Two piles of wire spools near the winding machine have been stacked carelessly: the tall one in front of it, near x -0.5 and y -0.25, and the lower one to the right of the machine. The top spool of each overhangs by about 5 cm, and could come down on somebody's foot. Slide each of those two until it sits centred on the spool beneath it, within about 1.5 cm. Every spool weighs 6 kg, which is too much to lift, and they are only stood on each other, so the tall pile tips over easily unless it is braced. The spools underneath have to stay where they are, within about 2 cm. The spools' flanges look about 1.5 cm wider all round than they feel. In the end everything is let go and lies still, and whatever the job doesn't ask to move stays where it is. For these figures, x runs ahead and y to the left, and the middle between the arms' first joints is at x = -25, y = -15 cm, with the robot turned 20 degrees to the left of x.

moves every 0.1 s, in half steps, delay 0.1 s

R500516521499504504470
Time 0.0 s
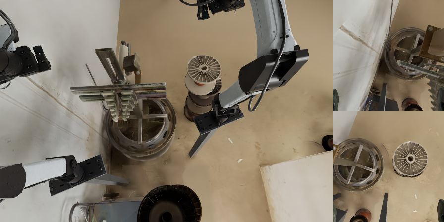C567 R540616393481589541591499542098 L400615333484589544594499535098

R501532542496506507470
R505564577491512516486
R506590599486516523500
R509610602484518529500
R512616594484520531500
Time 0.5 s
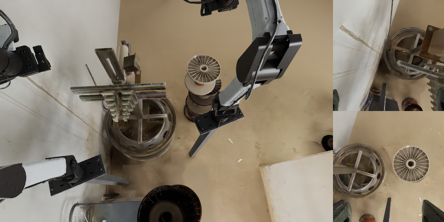C567 R542629410479589541593507535069 L400615333484589544594499535098

R520618582485520533500
R524620575485520535500
R530626564484520537500
R532630557486520537500
R535634543488522538500
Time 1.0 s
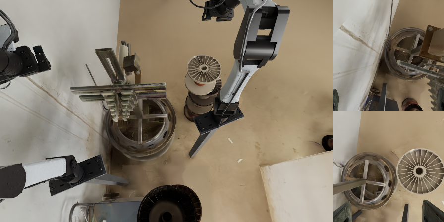C567 R551656428469587538595525519069 L400615333484589544594499535098

R538636533487522540500
R539638517487522542500
R539640508488524542500
R538640493490524545500
R537638483490524545500
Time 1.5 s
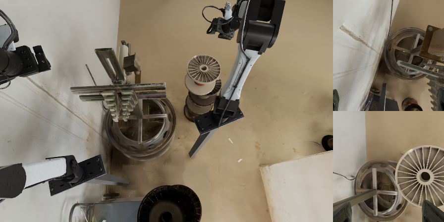C567 R564689433457580542588547500069 L400615333484589544594499535098

R532638466491524548500
R529636457492526550500
R520630439494526553500
R515626427495528555500
R503618413498528558500
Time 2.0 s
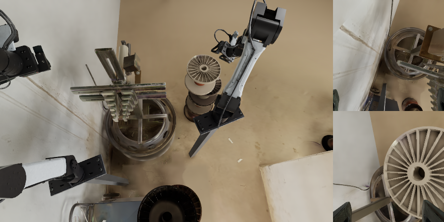C567 R573720424447568551571568484069 L400615333484589544594499535098

R493610403499530561500
R475600389502530566500
R464590383505528569500
R452572396506522567500
R446556413508518561500
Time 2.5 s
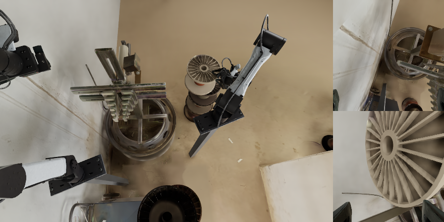C567 R572744403441547566542588475069 L400615333484589544594499535098

R453534449511508550500
R462526469508502540500
R480508491508500528500
R496494507508500515500
R498488506507500511500
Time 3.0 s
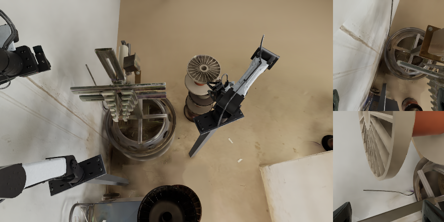C567 R566750397437535569525594476069 L400615333484589544594499535098

R499492504506498508500
R496494501504498508500
R496496499504498506500
R496496499
hold
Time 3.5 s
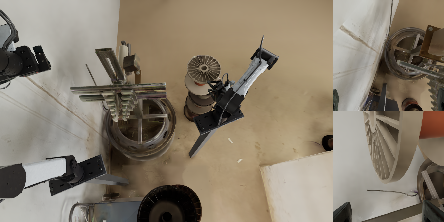C567 R566749398436532570523595478069 L400615333484589544594499535098

hold
hold
hold
hold
hold
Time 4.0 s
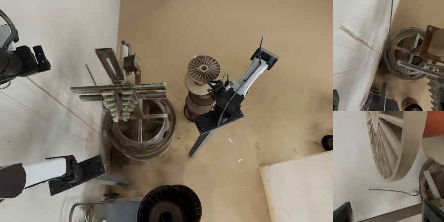C567 R566749398435530570522595479069 L400615333484589544594499535098

R504516506
R509530511
R502534526
R495528541
R484520549494500504500
R475520553488500505500
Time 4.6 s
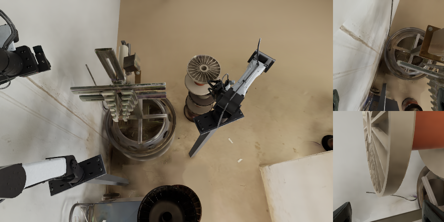C567 R567753404435528571524596484069 L400615333484589544594499535098

R477518545486504506500
R483516541486506504500
R488514530486508504500
R493512523489506503500
R497510516491506501500
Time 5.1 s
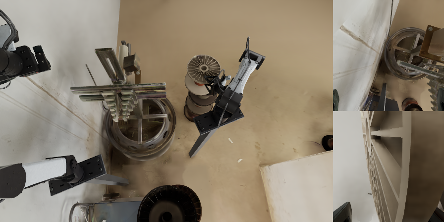C567 R563754411434528570521596481069 L400615333484589544594499535098

R499510510494504498500
R498508506495504496500
R498508506495502496500
R496508505495502496500
R496508505
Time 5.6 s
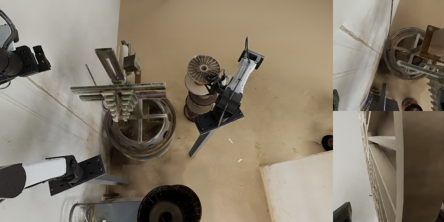C567 R563754412435529570521596480069 L400615333484589544594499535098

R499506504
R501504503
hold
hold
hold
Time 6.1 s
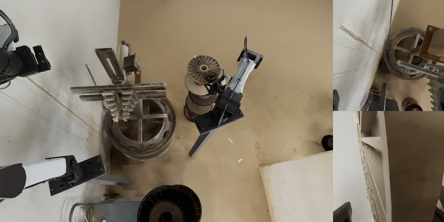C567 R563756412436531570522595477069 L400615333484589544594499535098

R499496502
R499496502
R501496503
R501496503
R501496503
R503496503
R503496505503500499460
R501496503503500499460
R501496503503500499460
R503496503503500499470
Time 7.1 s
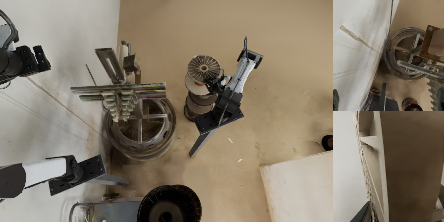C567 R563756412436532570522595477025 L400615333484589544594499535098

R503496505503500499475
R501496504503500499475
R501496503503500499475
R528488524509506492490
R557480546513514485490
R578470559517520480490
R598462574521524473490
R614454583526528471490
R632446593528532465490
R638448593528526465490
R645448591528522465490
R651446591529516463490
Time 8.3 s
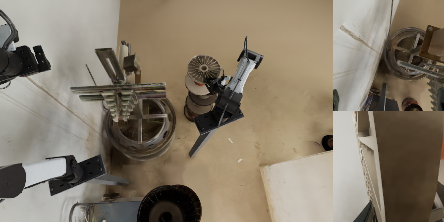C567 R563756412434531568519595476025 L400615333484589544594499535098

R654444590532514460490
R656444590535512457490
R656442590536512455490
R656440590538510453490
R658436591541508452490
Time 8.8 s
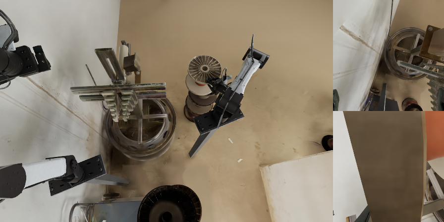C567 R567756411427528563517596476024 L400615333484589544594499535098

R660432591542506455490
R660428591543506457490
R661424594545506458490
R663422594545506458490
R667418596546506460490
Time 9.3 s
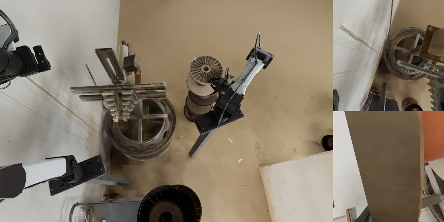C567 R570756411424528558518596478023 L400615333484589544594499535098

R669414596548506461490
R669410596550506463490
R664408597551506466490
R658406597553508471490
R650404595556508476490
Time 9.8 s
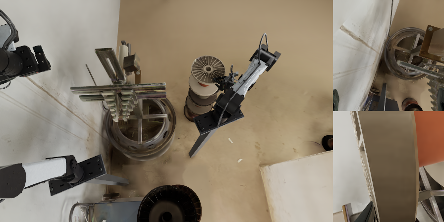C567 R579755413423534553526594478024 L400615333484589544594499535098

R640402587556508482490
R632400580557508487490
R628398579558510489490
R632396580558514489490
R632394580558516489490
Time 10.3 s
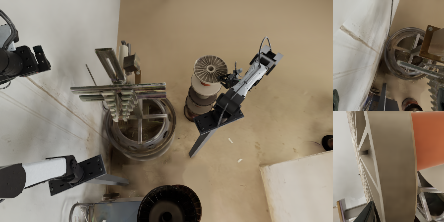C567 R585756415420536547530593480025 L400615333484589544594499535098

R636392580558516489490
R632392580560520490490
R626394578560524490490
R584422559547520496490
R546450540535512501490
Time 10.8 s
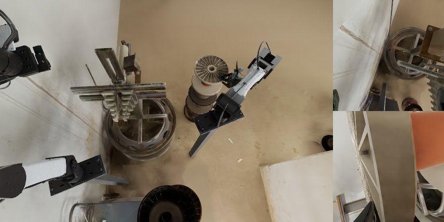C567 R587756415418536543531593481025 L400615333484589544594499535098

R511474518523506505490
R478500497512500508490
R479498500512500508490
R484498499512500508490
R484498499512502508490
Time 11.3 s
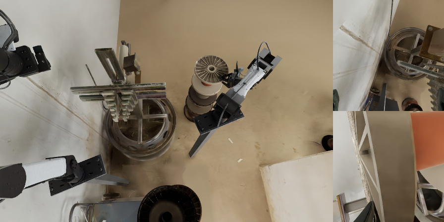C567 R586756415417536543531593482025 L400615333484589544594499535098

R484498499512502508490
R484498499512502508490
R484498497512502508490
R485498500510500507490
R485498500507500504490
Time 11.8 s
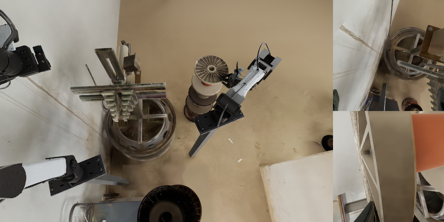C567 R586756415417532546529595485024 L400615333484589544594499535098

R485498500
R486498498
R486498498
R486498498
R486498498
R494498498499498502540
R505500497500500500540
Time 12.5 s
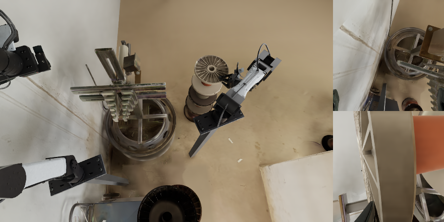C567 R586755415417531547528595487033 L400615333484589544594499535098

R529498482498502499535
R558502462493502496507
R583470445493502496500
R599444429494500492500
R569408455495490482500
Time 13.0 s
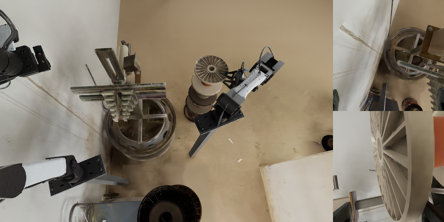C567 R593747410417524550520597486068 L400615333484589544594499535098

R542376493498478468500
R507348532495466456500
R480348550492462447500
R445366541484466446500
R426384529475472448500
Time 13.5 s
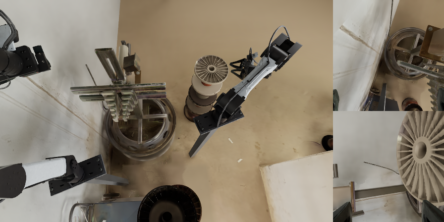C567 R589716418418544537549587506068 L400615333484589544594499535098

R420394514473484447500
R420398512479492443500
R417400503485500443500
R414402500491504443500
R412410486498508447500
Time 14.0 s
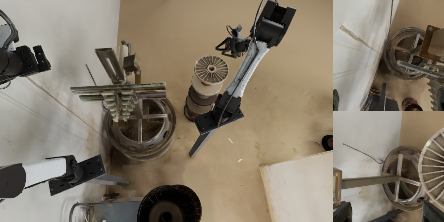C567 R566694423430566528571567522068 L400615333484589544594499535098

R411416482505512447500
R412422472512512451500
R414424468517514453500
R419428457525514455500
R422430454532514458500
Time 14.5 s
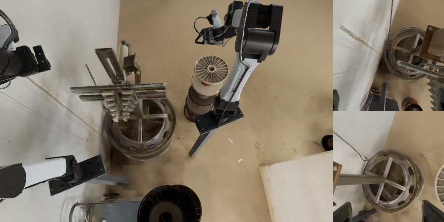C567 R537674416445576535581538545068 L400615333484589544594499535098

R429430446537514464500
R436430444542514467500
R445430436547514473500
R452428434551514479500
R465426426555514484500
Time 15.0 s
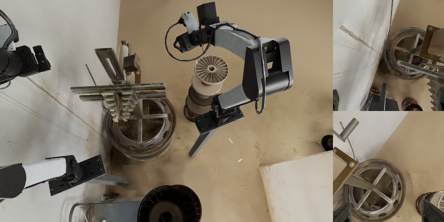C567 R512657397448570550573505568068 L400615333484589544594499535098

R472422424557514491500
R485424417559512498500
R491424417559510504500
R499436411556506510500
R500442410553502513500
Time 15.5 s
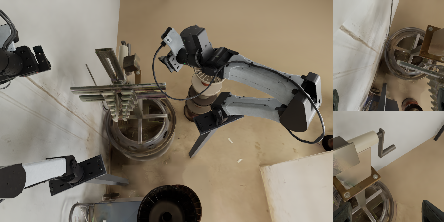C567 R495640365431544557551473582068 L400615333484589544594499535098

R503460406548498513500
R502472408544494512500
R505488411541492509500
R504500415539490504500
R505510418538488500500
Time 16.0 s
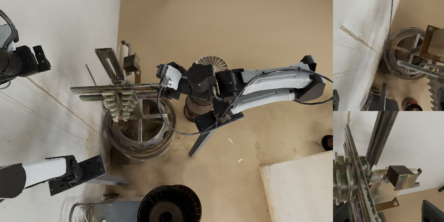C567 R490637334412527540524452584068 L400615333484589544594499535098

R504516422537488497500
R507526420537486495500
R509532419537484495500
R516532419539484498500
R518532418538482500500
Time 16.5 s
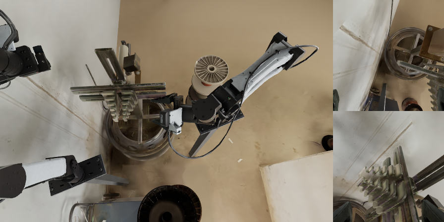C567 R489643305404525513491429569068 L400615333484589544594499535098

R526536420539482502500
R531538422539480504500
R541542425540480507500
R544542428539480508500
R551546434538478512500
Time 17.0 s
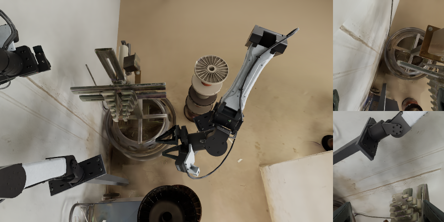C567 R498655276405529486468411534068 L400615333484589544594499535098

R554546437537478516500
R560556446539478517500
R562560453541478517500
R552552470534484517500
R541544484525488519500
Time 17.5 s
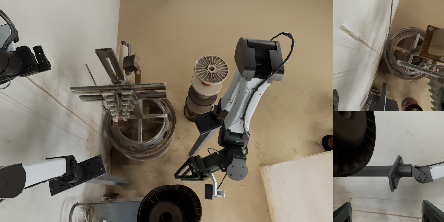C567 R516669256413531462469405493068 L400615333484589544594499535098

R523528499515498518500
R513520511512504514500
R495502522501514511500
R483488526491520510500
R476482528487524508500
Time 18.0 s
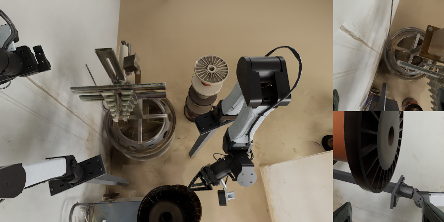C567 R523676251417533454476406476068 L400615333484589544594499535098

R478484531487524506500
R478484531486524506500
R478484531486524506500
R478486529486522506500
R482486524486520504500
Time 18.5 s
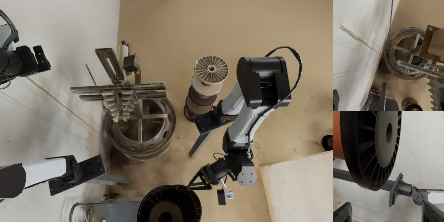C567 R522675252415530457477405479068 L400615333484589544594499535098

R486490518491516503500
R490494511495510503500
R494498506497506501500
R497500503
hold
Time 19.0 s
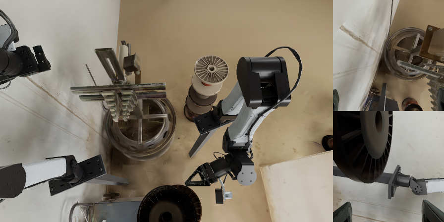C567 R520674254412527461477404485068 L400615333484589544594499535098

hold
hold
R497522497
R495542496
R487560489
R480566483506496500500
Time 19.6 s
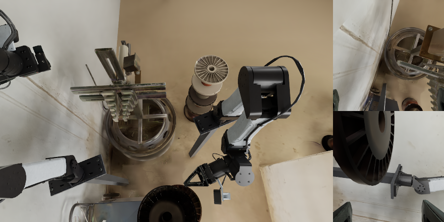C567 R518680254411525463477403489068 L400615333484589544594499535098

R471560467509494499500
R465550453511492499500
R467526439504490499500
R470512436503488499500
R481502448501488498500
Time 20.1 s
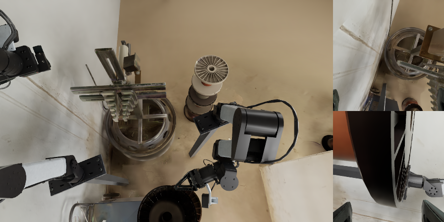C567 R511688250410527466477404485068 L400615333484589544594499535098

R486498453498488499500
R495498463498488499500
R500498468500490500500
R503496472498490499500
R503494472498492499500
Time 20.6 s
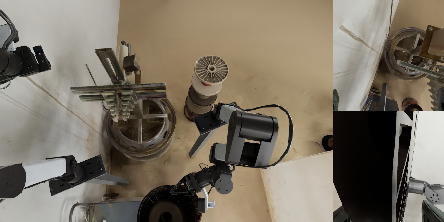C567 R509689247411528464476404484068 L400615333484589544594499535098

R504494474498492499500
R502494473498492499500
R502496480498494499500
R502496488
R502498494
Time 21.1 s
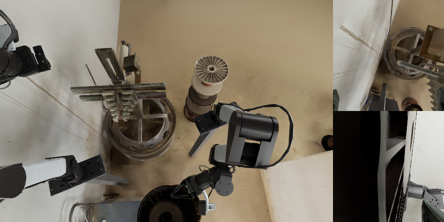C567 R509688244412528461477404484068 L400615333484589544594499535098

hold
hold
hold
R500498500500500500460
R500498500500500500460
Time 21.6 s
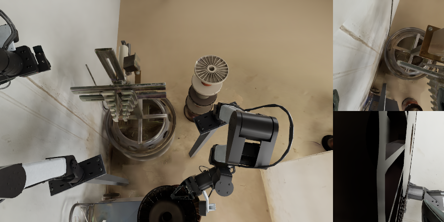C567 R509688244412528461477404484048 L400615333484589544594499535098

R500498500499500502460
R500498500500500500470
R502502501500500500475
R502502501500498500475
R502502501500498500475
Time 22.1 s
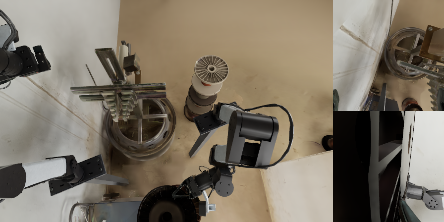C567 R509688244412527461477404484026 L400615333484589544594499535098

R516498484497490497490
R529496467493482496490
R537492457491478495490
R549488444487470494490
R559486435485466493490
R568484427484460491490
R576484426484468491490
R585484426485474489490
R591484426483480488490
R595486426476480484490
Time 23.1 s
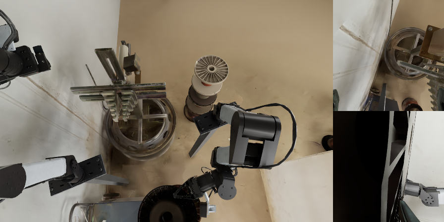C567 R511688244409526468480404480025 L400615333484589544594499535098

R598486424473480481490
R598486424469480479490
R600486423468480477490
R603486422468482477490
R605484422467482479490
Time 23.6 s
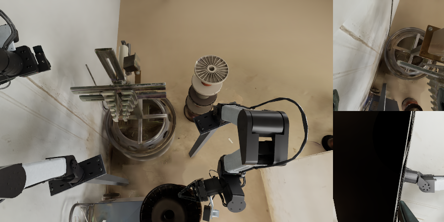C567 R515688245405524480479404482024 L400615333484589544594499535098

R605482422467482479490
R605482422468482481490
R605480422468484481490
R604478424469486484490
R600476425470490488490
